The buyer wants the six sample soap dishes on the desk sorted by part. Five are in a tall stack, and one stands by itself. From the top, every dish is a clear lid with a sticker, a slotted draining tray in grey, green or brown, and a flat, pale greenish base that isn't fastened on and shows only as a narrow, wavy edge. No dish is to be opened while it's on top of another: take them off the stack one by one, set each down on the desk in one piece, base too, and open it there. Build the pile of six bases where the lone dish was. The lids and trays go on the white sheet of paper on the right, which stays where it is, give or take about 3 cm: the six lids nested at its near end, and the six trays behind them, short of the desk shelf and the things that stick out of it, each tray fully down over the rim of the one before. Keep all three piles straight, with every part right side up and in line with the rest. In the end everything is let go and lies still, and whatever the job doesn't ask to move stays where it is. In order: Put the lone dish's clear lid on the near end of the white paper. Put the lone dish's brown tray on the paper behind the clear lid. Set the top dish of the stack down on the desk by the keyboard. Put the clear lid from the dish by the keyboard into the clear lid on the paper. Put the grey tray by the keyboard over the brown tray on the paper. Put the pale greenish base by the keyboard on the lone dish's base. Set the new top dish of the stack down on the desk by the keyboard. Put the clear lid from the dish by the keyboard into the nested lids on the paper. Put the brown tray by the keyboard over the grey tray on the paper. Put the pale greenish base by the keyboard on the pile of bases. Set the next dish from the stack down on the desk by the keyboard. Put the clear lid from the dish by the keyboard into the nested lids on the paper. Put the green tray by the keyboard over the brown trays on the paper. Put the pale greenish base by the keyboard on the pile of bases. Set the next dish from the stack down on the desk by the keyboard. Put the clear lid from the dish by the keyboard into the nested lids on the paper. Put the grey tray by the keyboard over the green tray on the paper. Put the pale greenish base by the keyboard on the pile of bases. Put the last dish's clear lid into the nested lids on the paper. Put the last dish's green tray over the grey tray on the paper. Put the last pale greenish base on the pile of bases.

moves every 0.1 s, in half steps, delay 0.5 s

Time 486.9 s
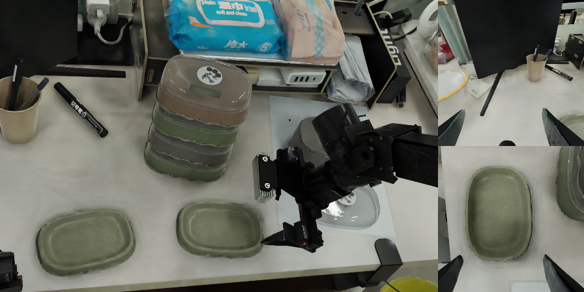C550 R552681366447585500496497600087 L445655332470513594595503530088

R494502497
R494502497
R498502500
R498502500
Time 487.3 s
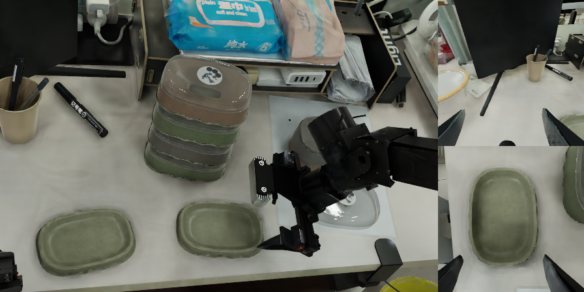C550 R551682364447585499495498600087 L445655332470513594595503530088

hold
hold
hold
R500518500
R500534500
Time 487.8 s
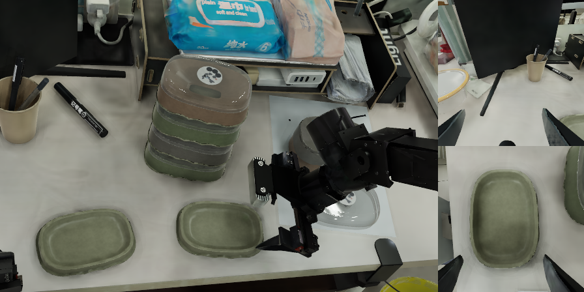C550 R551682364446584498495499600087 L445655332470513594595503530088

R494534501
R487524502
R481510503
R482504501
R489500502
R497498506
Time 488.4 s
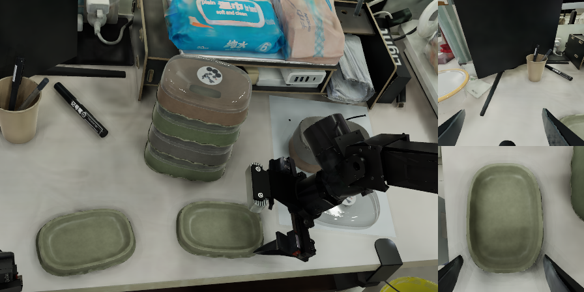C550 R551686364446584497495500600087 L445655332470513594595503530088

R503500507502500498487
R503500505502500498487
R503500505502500498492
R503500505502500498493
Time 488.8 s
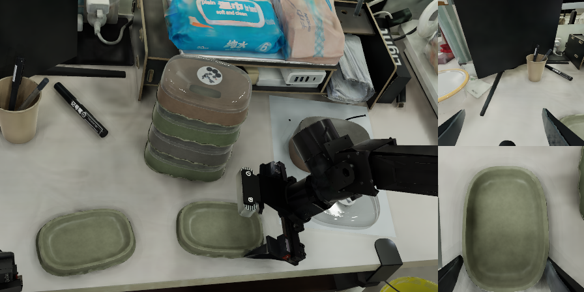C550 R547688363446584497495500600087 L445655332470513594595503530088

R503500505502500498493
R502492502
R502484502
R492474497500498500490
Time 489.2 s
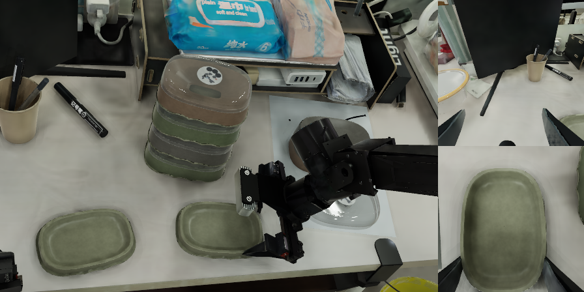C550 R547688363445584497495500600082 L445655332470513594595503530088

R481464491500496502490
R457468478500490502490
R438474471500486500490
R444482474498488500490
R446488472498488500490
R440490469498488500490
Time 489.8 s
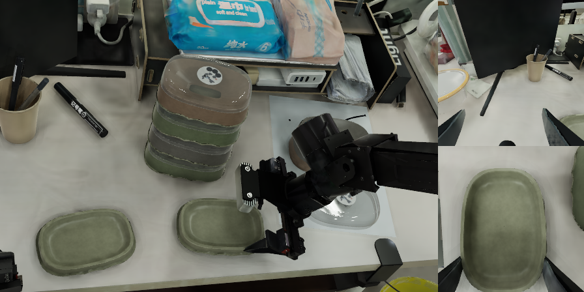C550 R547686364446584498494499600082 L445655332470513594595503530088

R438488471498486500490
R436490471498486500490
R440492471498488500490
R442494470498488500490
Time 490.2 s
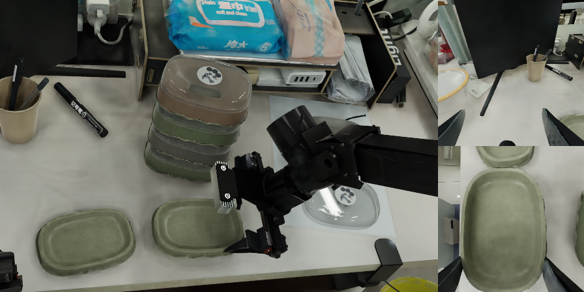C550 R536681360446584493485498599082 L445655332470513594595503530088

R463496481498492500490
R472502487498494498490
R472506487498494498490
R470506485500494500490
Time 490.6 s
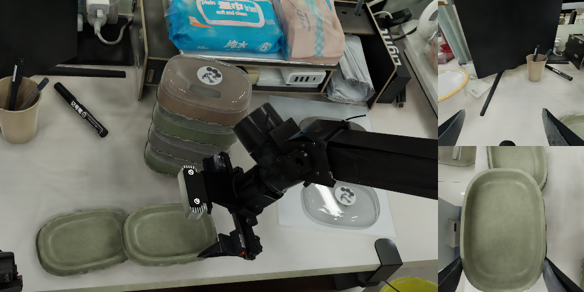C550 R523679354447584488475498597082 L445655332470513594595503530088

R476504486500494500490
R481500493
R483500493
R485502491500498500490
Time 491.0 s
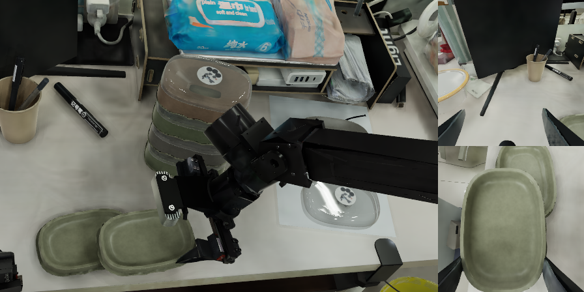C550 R517679352448584485470499596082 L445655332470513594595503530088

R483502493500496502490
R483500493
R487498496
R490496496
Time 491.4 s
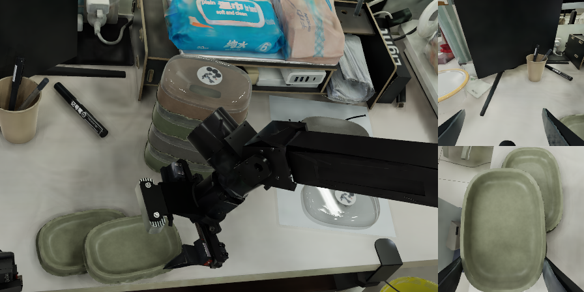C550 R513680350449584484467499595082 L445655332470513594595503530088

R494496499
R494498499
R494498499
R496496497
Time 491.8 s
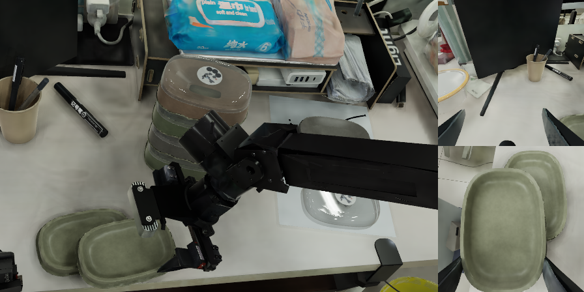C550 R510681349449584483466499594082 L445655332470513594595503530088

R498498498
hold
hold
hold
R485500506
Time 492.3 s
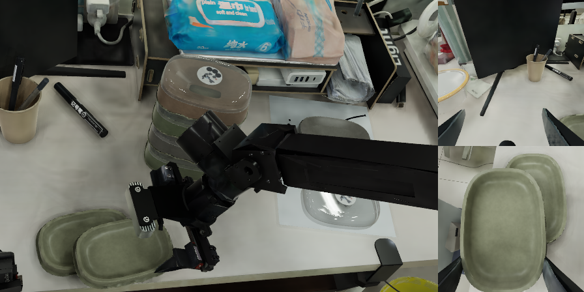C550 R510681349449584483466498594082 L445655332470513594595503530088

R469500513
R458504517
R463506516
R469506515
R484506509
R489506506
R486508508
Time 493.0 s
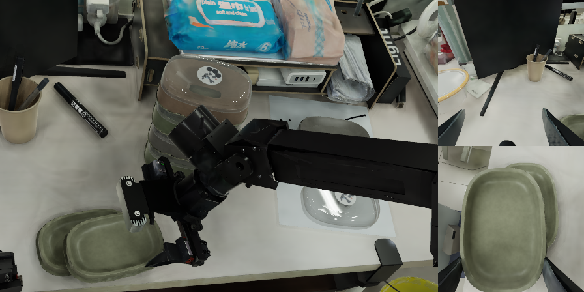C550 R505680351448583483466497594082 L445655332470513594595503530088

R485506507
R489506506
R491506507
R495512505
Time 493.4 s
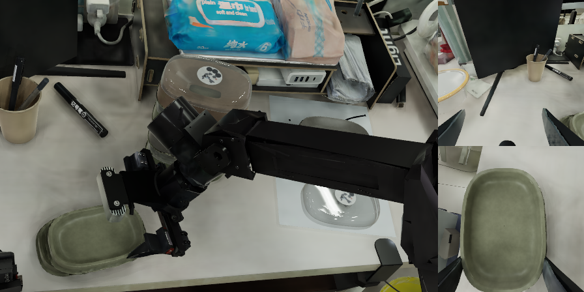C550 R499681353448583483466498594082 L445655332470513594595503530088

R500518502
R502516502
R500510502
R502508502
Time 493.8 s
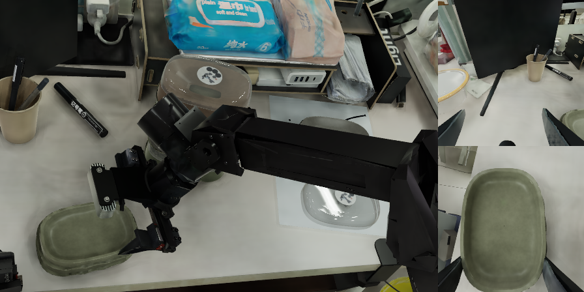C550 R496681355448583482465498594082 L445655332470513594595503530088

R502506502500500498514
R502504502500500498507
R502504502500500498505
R504504501
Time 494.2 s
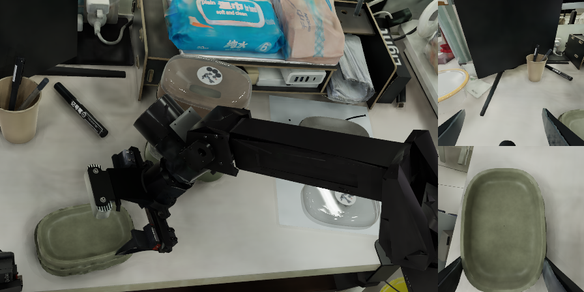C550 R495683355448584482465499594082 L445655332470513594595503530088

R504504501
R504504501
R502504500
hold
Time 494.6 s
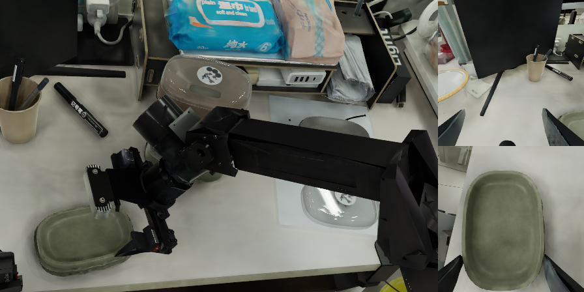C550 R495683355448584482465499594087 L445655332470513594595503530088

hold
hold
hold
R506482503
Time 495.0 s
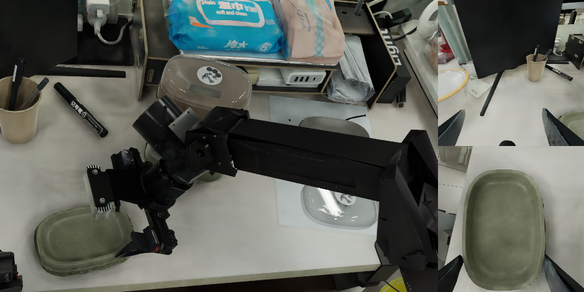C550 R495684355449584482465499594087 L445655332470513594595503530088

R511466504
R526456504500502500500
R536448504502506502500
R555458501501510504500
R567468501500512502500
R570468504499514504500
R542474505501510504500
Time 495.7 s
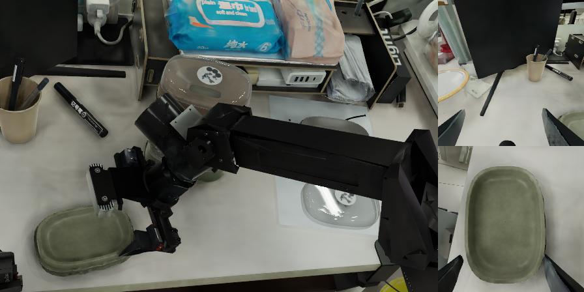C550 R497682355450585482466500594087 L445655332470513594595503530088

R542476503501510504500
R553478497501512504500
R569472500501514504500
R546476506501512504500
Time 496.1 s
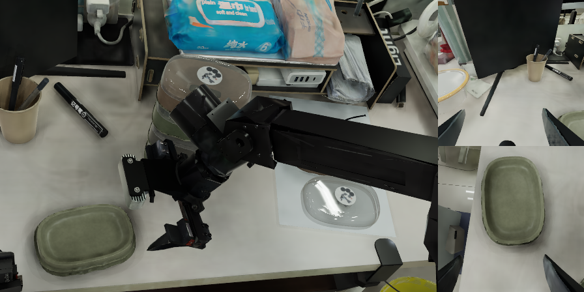C550 R508675355449585485471500596087 L445655332470513594595503530088

R545478508501512504500
R558478508499512504500
R569470514499514504500
R547478510499510504500
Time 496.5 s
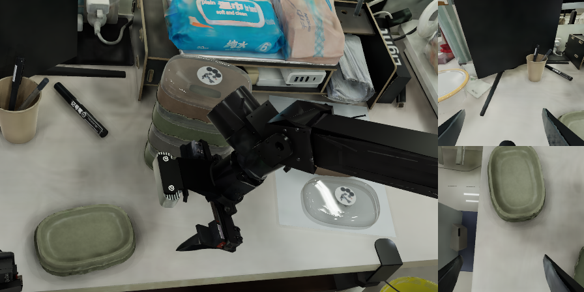C550 R519671355447584488478500598087 L445655332470513594595503530088

R540480517499510504500
R544478528499510504500
R556470540499514504500
R534478524499508504500
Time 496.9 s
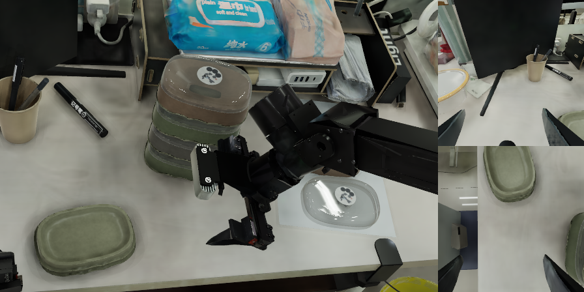C550 R530667357445584494487499599087 L445655332470513594595503530088

R521476532499506504500
R521474546499508504500
R528474562499512504500
R528478562497512504500
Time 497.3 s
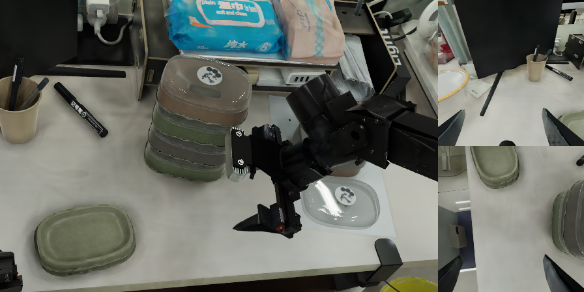C550 R539664362444583499497499600087 L445655332470513594595503530088

R522478563497510504500
R516478560499510504500
R506480562499510504500
R496480560497510504500
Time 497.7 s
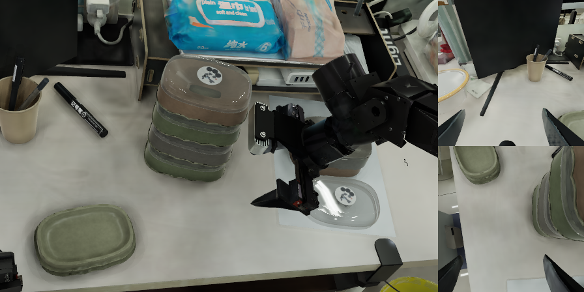C550 R545659371444583504504498600087 L445655332470513594595503530088

R492486547497508504500
R481494527497504504500
R471498513
R466500508
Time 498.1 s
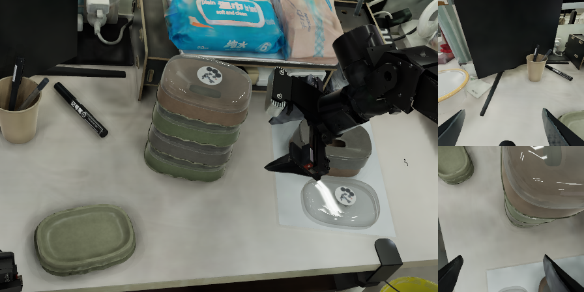C550 R550656384444582509513498599087 L445655332470513594595503530088

R470500507
R479500506
R483500507500504502500
R485498507
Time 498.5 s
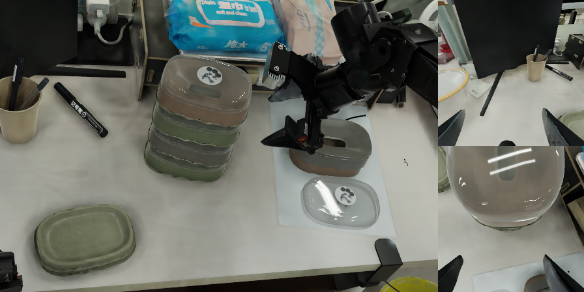C550 R547654393443582511517498599087 L445655332470513594595503530088

R482498509
R482498509
R486498508
R493496507
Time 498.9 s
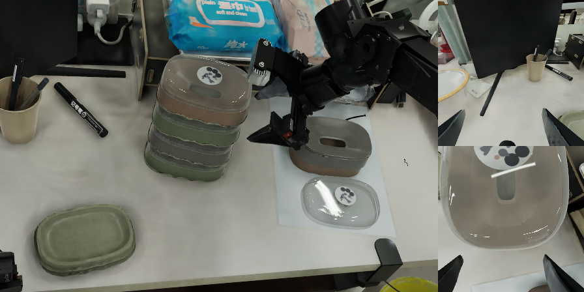C550 R543654394443581510517499599087 L445655332470513594595503530088

R495496505
R497498504
R498498502
hold
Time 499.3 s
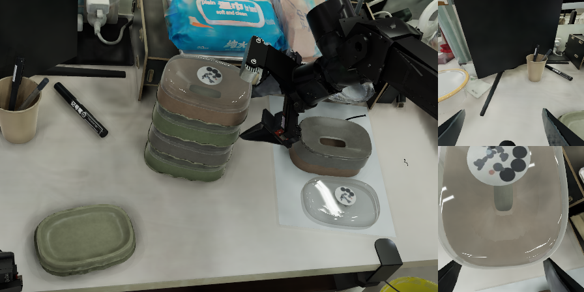C550 R540655395443581511518500598087 L445655332470513594595503530088

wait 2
R495500503502498500500
R493502505500494500500
R487502506500494500500
R486504502
R482502497
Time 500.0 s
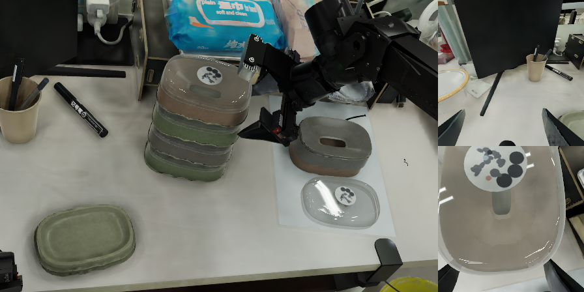C550 R540655395443581511518500598087 L445655332470513594595503530088

R482500497
R490500498
hold
R502500498500500500487
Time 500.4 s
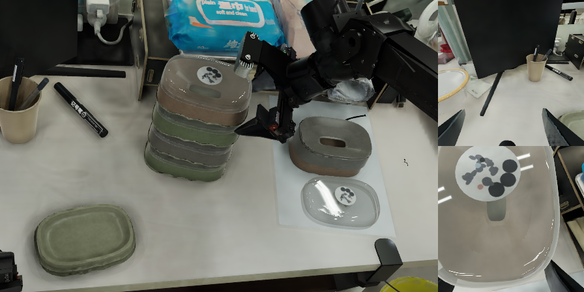C550 R538655397443581511517499599087 L445655332470513594595503530088

R502500498500500500487
R502500500500500500491
R502500500500500500491
R502500500500500500491
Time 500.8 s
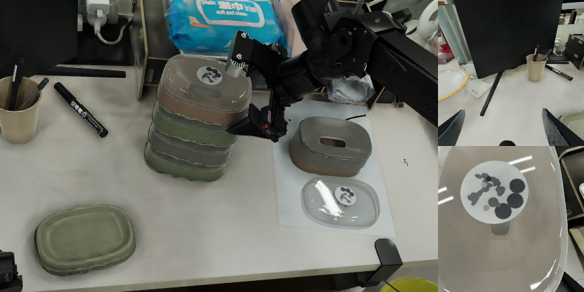C550 R536655397442581510515499599087 L445655332470513594595503530088

R500494498
R500488498
R502480498
R500472500
R498478500
R498488500
R498494500
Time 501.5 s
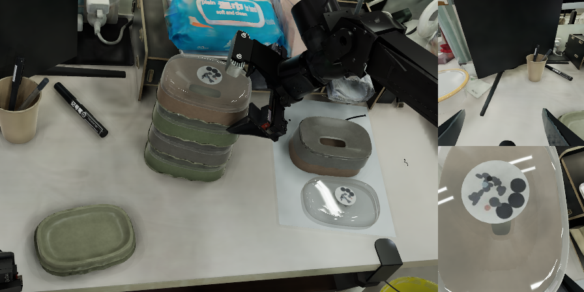C550 R536655397442581510515499599084 L445655332470513594595503530088

R498494502
R498494502
R498494502
R498494502
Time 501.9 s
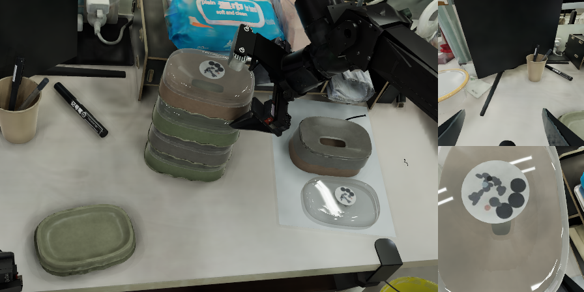C550 R536652396443581510516499599084 L445655332470513594595503530088

R498496500
hold
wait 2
R502486490500496500490
R505474481
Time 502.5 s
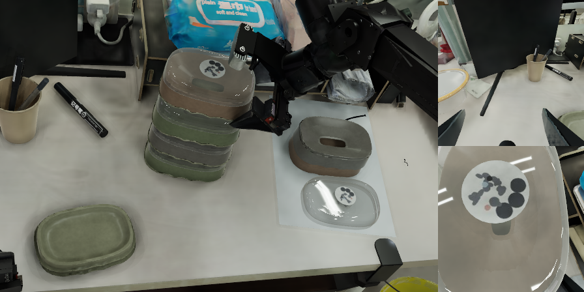C550 R536651397443581510516499599084 L445655332470513594595503530088

R517462458498492498490
R524458441501490496490
R522472445499490496490
R524492441499488496490
R530506434499488496490
R531506428499486496490
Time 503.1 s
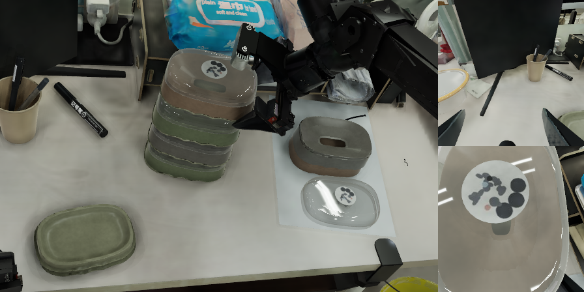C550 R537649395443582509515499599084 L445655332470513594595503530088

R526514433501486496490
R525528435501486496490
R524534441501488496490
R518544456503490496490
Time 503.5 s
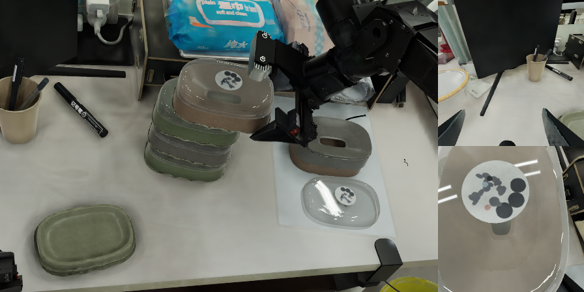C550 R542645384445583505509499600084 L445655332470513594595503530088

R512558468502492498490
R511566473502494498490
R507570485
R501572496
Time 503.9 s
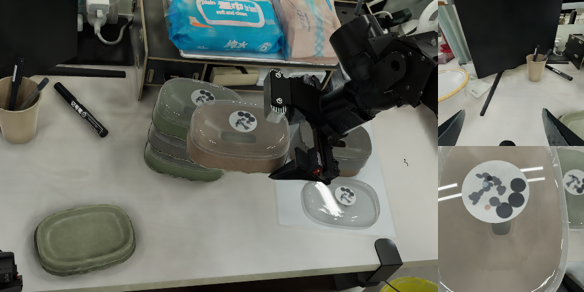C550 R548649371447585500501500600084 L445655332470513594595503530088

R500576502
R500552502
R497552504
R497564506
